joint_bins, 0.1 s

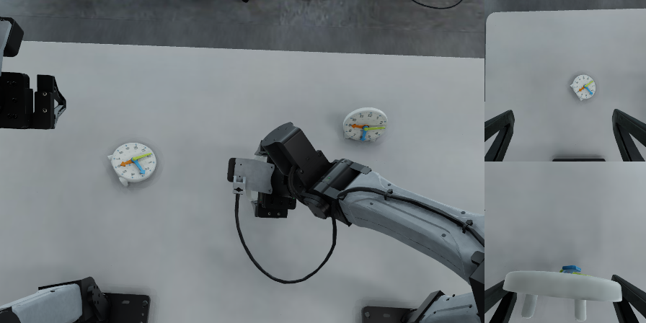R joints 47 95 54 -15 -6 -44, 261 4 75, 29 47 -83, 95 -4 31, 92. L joints 13 78 99 -84 5 12, 278 346 321, 46 1 -89, -1 -100 -1, 98. Camera 20 22 798, 36 2 -93, 5 -100 0

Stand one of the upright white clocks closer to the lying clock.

127 130 120 150 125 136 132 128 128 128 128 128 128 255
